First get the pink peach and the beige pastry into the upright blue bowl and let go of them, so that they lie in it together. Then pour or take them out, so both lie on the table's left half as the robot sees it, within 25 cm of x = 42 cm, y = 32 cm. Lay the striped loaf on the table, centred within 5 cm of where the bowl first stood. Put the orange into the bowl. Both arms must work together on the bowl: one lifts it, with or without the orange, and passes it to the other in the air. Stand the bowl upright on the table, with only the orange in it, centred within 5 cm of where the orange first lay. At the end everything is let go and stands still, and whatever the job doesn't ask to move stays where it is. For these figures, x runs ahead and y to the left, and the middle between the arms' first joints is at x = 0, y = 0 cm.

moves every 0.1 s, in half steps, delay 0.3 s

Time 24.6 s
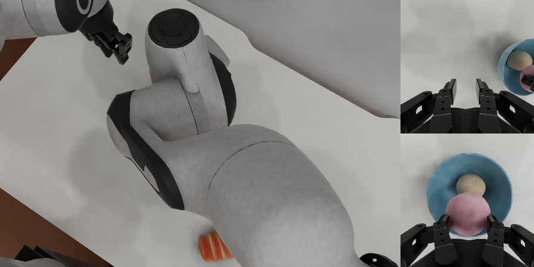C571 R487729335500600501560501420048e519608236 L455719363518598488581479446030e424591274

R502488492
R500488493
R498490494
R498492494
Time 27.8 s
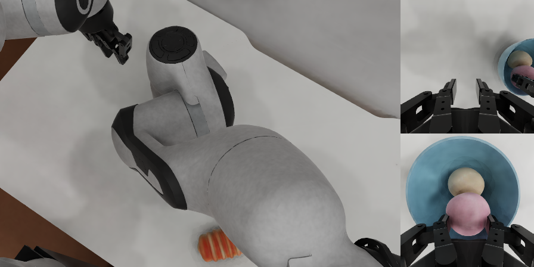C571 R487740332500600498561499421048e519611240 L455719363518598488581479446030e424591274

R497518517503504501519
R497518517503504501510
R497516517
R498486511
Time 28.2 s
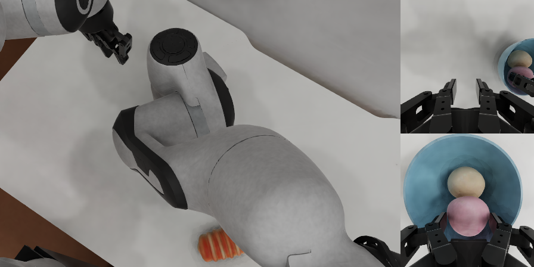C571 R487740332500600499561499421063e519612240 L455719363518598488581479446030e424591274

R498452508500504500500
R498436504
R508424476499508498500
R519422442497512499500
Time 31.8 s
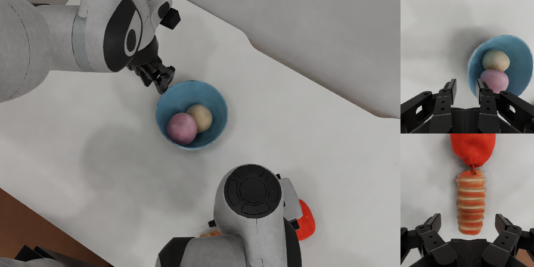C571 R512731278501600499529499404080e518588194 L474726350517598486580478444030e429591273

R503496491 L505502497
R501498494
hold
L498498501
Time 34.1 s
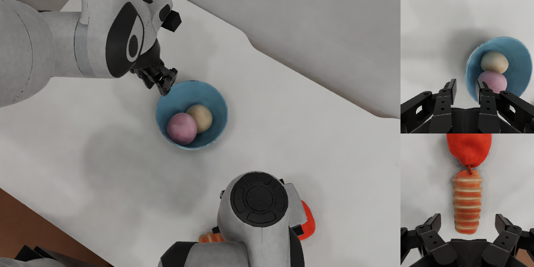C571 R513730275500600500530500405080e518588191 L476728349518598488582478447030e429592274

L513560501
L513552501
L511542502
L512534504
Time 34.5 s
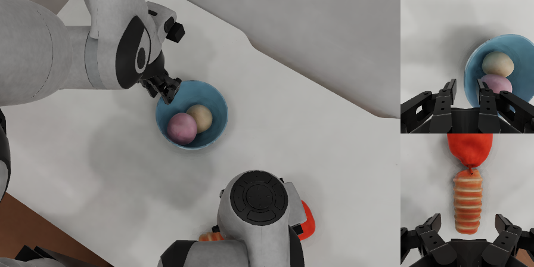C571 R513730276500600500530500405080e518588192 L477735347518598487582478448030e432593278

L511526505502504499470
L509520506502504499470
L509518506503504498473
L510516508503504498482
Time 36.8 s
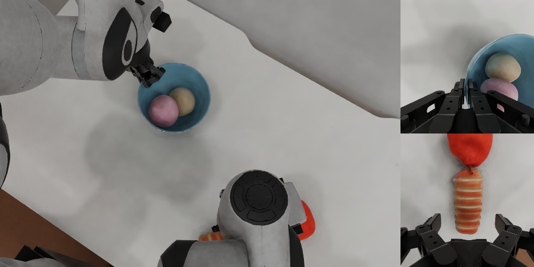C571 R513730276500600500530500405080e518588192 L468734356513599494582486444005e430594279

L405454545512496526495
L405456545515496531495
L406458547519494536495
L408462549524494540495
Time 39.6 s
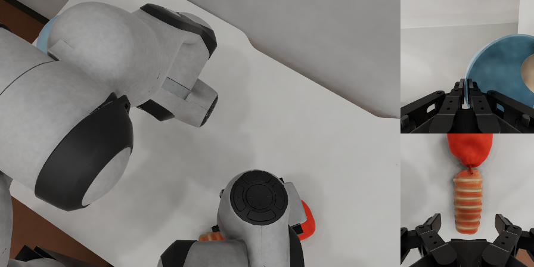C571 R513730276500600500530500405080e518588192 L430716376416504554500600493005e455608290

L500460522516502506495
L499462520515502505495
L498470516512502504495
L499480510508502502495
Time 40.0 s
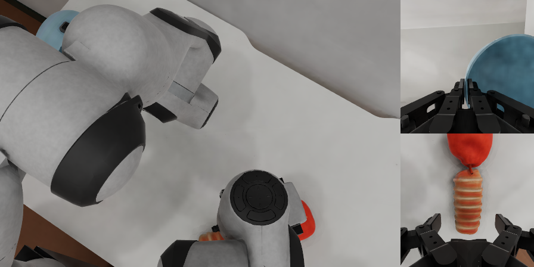C571 R513730276500600500530500405080e518588192 L430715377416499554496600497005e458611291

L499490503
hold
hold
hold
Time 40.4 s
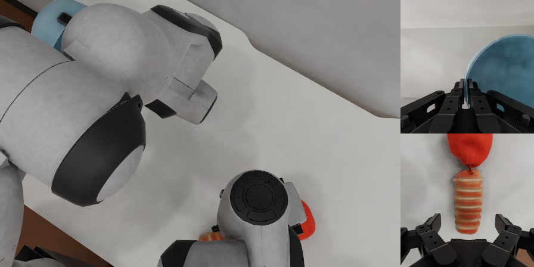C571 R513730276500600500530500405080e518588192 L429711379417494555495600503005e458611291

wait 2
R500516500500502500500 L493472500496500493495
R501534502 L488442503492500488495
R501540502 L486434504490500488495
R501562504503502501500 L482434505481500474495
R501582509 L476444506470500462495
R499594510 L473462506465502454495
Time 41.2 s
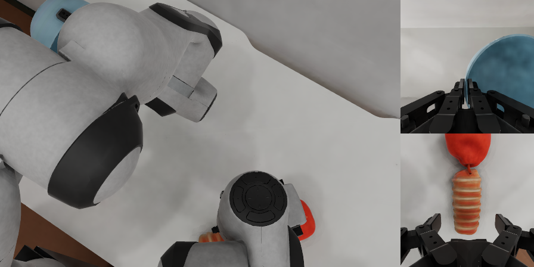C571 R513731275500600499530499404080e518588193 L429708380417494555495600504005e456609290

R498600511 L469472504462502449495
R496592512 L468488499462502449495
R499582513 L474500493463500448495
R502564518 L480508492463502448495
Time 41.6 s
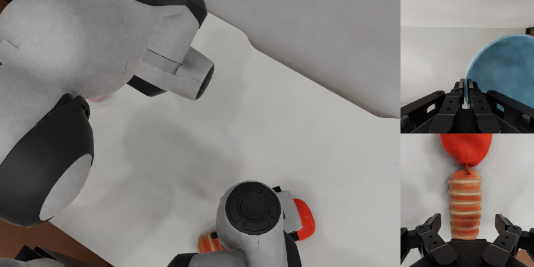C571 R513739274502600500529500404080e520590200 L427700383417511555510599495005e445600283

R502550521 L486512493463502448495
R498536523501502504460 L490512492463504448495
R495524522502502503460 L494512494466504448495
R497518521502502503460 L497512495466504448495
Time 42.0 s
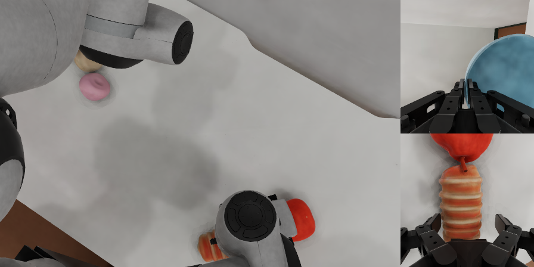C571 R513749273501600499529499404080e523593211 L423700385422539550533592479005e433593277

R498514518501502502460 L499512496468504447495
R498514516501502502460 L503512498469506449495
R498514516501500502460 L506512501470506448495
R498514516501500502460 L509512503472506449495
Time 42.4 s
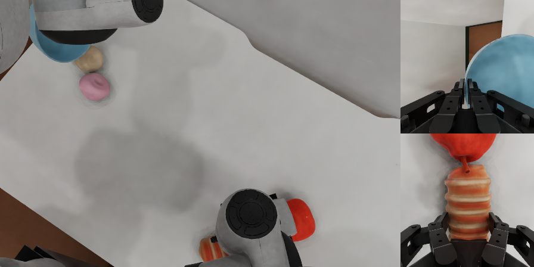C571 R513750274501600499529499404053e523594214 L421703384434564540554577465005e426591273

R498512516501500502460 L513510506473506448495
R499512513501500502460 L515512509476508449495
R498512511 L518512512477508450495
R486508507 L518514512477508450495
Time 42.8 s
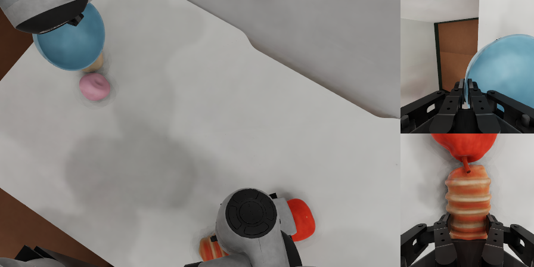C571 R513750274501600499528499404047e523594214 L420707383450582528569558456005e423590272

R472504504 L519518514478506452495
R463480520 L519522518480506455495
R459456532 L518524517481506460495
R464450533 L514518517484506468495
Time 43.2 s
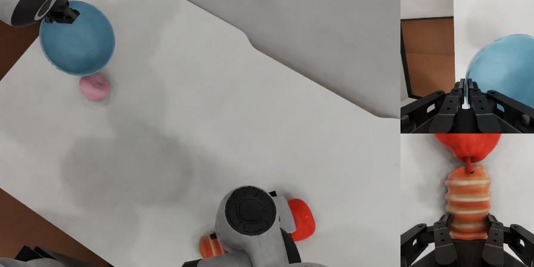C571 R513751275501600499528499404047e523594215 L422710380472595513580531449005e421590272

R469446547 L519520514483504466495
R473446558 L524524511479504461495
R477458570 L525524510479504461495
R476470576 L524526511481504464495
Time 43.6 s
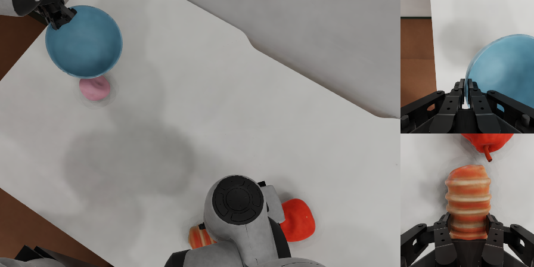C571 R508747281500600501528501404047e522594214 L425715379495600501584504446005e422592277

R473484580 L518516517489504476495
R472496581 L513506520495506484495
R474504584 L511496524501506490495
R476506587 L510490522502504492495
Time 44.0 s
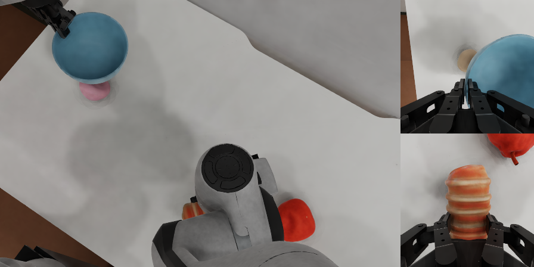C571 R505741292500600502529502404047e521594215 L428720377512599489584484448005e424594282

R479506588 L509488521503504493495
R481504591 L506488520503502493495
R481502591 L504492517503502493495
R482500593 L500496512
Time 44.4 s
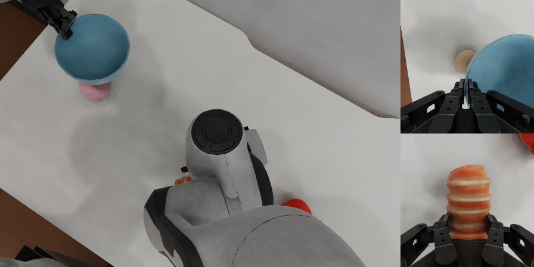C571 R501741304499600502528502404047e522598222 L429721377515598487583480447005e424595285

R480500594 L501500504
R480498594
R480500594
R481500591
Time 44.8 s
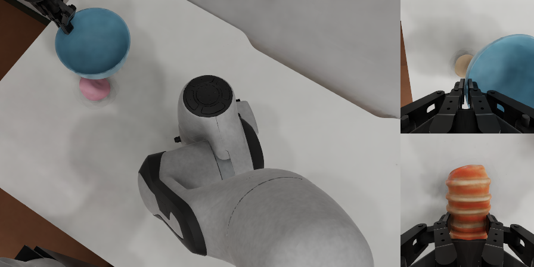C571 R498742315499600501528502404047e522603230 L429720379518598488582479446005e424595285

R486500569
R490510557
R492518546
R493520540
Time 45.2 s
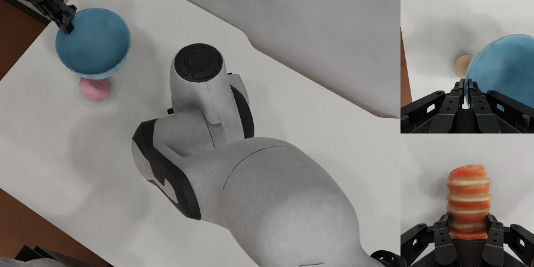C571 R495742330499600501528501404047e521610238 L429720379518598488581478446005e424596286

R496512531
R497510521
R500508514
R501506509
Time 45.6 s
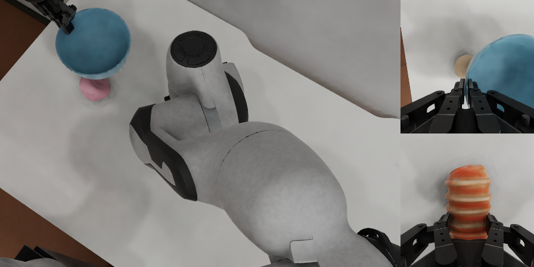C571 R493746336499600501528501404047e520615243 L429720379518598488581478446005e424596286

R501504509
R501500509
R501502509
R501506509
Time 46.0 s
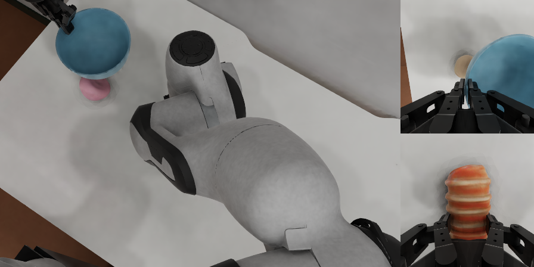C571 R493750337499600500528500404047e520618246 L429720379518598488581478446005e424596286

R502508506
R502506506500500500539
R502506506500500500539
R502504506500500500539
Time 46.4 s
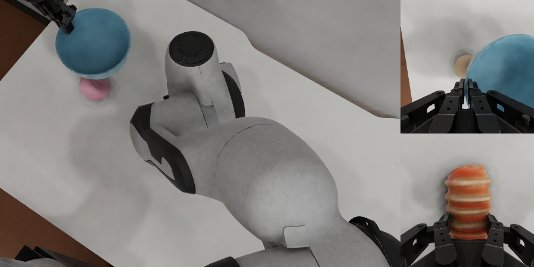C571 R493751337500600500528500404047e520619246 L429720379518598488581478446005e424596286

R501502509500500500531
R499494510502500499522
R499488513503500501513
R499486510
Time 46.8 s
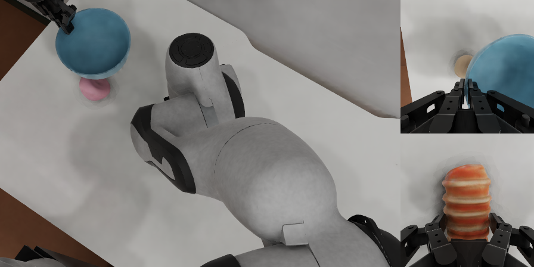C571 R493753337500600499528499404068e520620247 L429720379518598488581478446005e424596286

R501490504
R500494500
R501496497
R501496494
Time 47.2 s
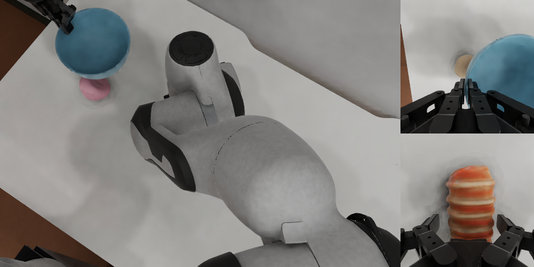C571 R493752338500600500528500404085e520620247 L429720379518598488581478446005e424596286

R501496494
R501496494
R501496494
R501498494
R501498494
R501498494
R501498494
R501498494
R501498494
R501498494
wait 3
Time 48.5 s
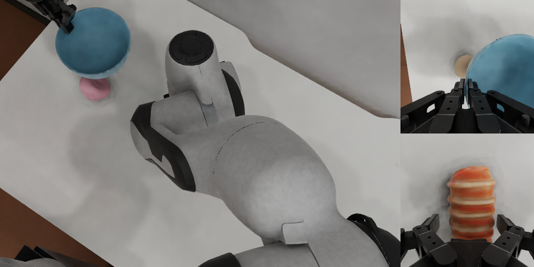C571 R493752339500600500528500404085e520620247 L429720379518598488581478446005e424596286

hold
hold
hold
hold
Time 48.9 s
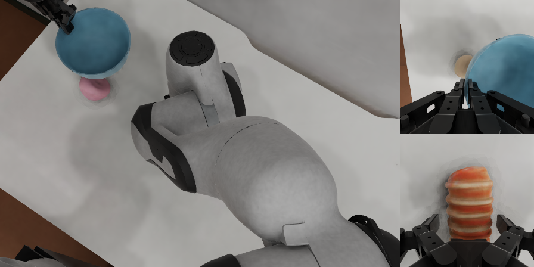C571 R493751338500600500528500404085e520619247 L429720379518598488581478446005e424596286

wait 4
R498470501
R499440503
R500434500
R504418492497502499500
R507410486
R510408479494504499500
R527422461496510501500
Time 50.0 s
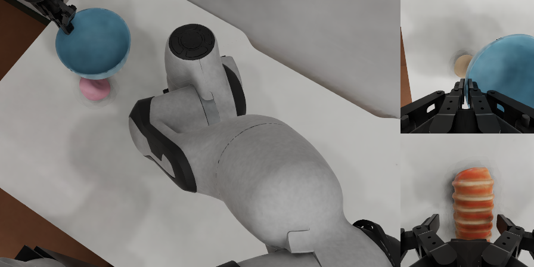C571 R493745340499600501528502404085e520617245 L429720379518598488581478446005e424596285

R544436443497516499500
R539464446497512499500
R547484436496514498500 L516500485
R549496432497518499500 L532500469
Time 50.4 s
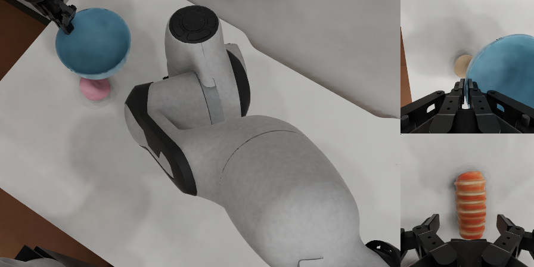C571 R494733338499600501524502403085e521610239 L429720379518598488581478446005e424596285

R554502429498522501500 L551500450
R561502429500524500500 L562500438
R564500429502524499500 L567498430
R564498429502524499500 L567496427
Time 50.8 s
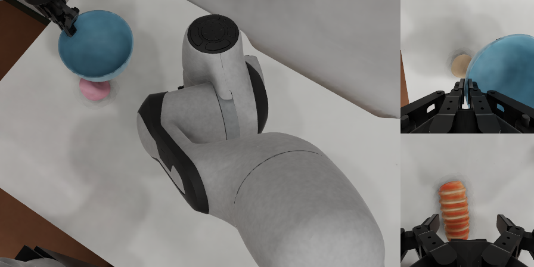C571 R500730331500600500519500402085e522605233 L431720378518598488581478446005e424595285

R562496431504524499500 L564494427
R562496431504524499500 L562494426
R562496431504526499500 L560496427
R562496431504526499500 L561496429
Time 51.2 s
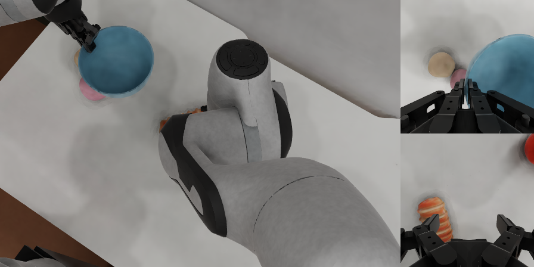C571 R511731320500600498508498400085e524600226 L442721368519597487581477447005e424592278

R560496432504526499500 L561496429
R560496432504524499500 L562496431
R560496434504524499500 L560496432
R560496434504524499500 L560496432
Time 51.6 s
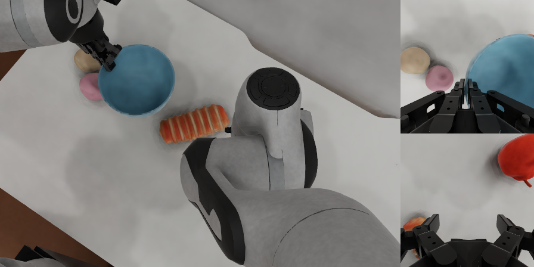C571 R521732309500600498497498400085e526596219 L453721357519597487581477447005e423590271

R559496437504524499500 L562498433
R559496437504524499500 L562498433
R559496437504524499500 L563500435
R559496437504524499500 L563502435
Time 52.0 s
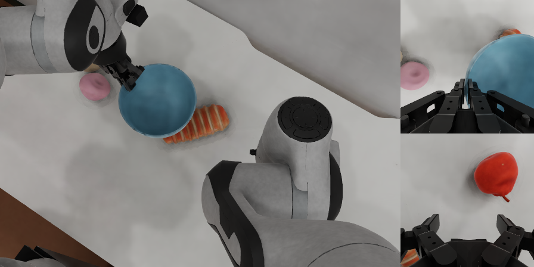C571 R530732299500600498486498401085e526593212 L463721347519597487581477446005e422589265

R552496444504522499500 L564504434
R544496454504520499500 L564506437
R527494472504514499500 L547504455
R512494490504508499500 L540502462
